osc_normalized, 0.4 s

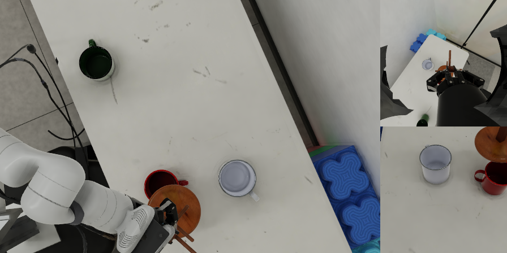R 481 -220 434, 40 -37 -84, -68 -73 0, 22. Camera 545 -37 1493, 0 4 -100, 100 -10 0

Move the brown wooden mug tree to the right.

[-0.026, -0.291, -0.068, 0.000, 0.001, 0.041, 1.00]
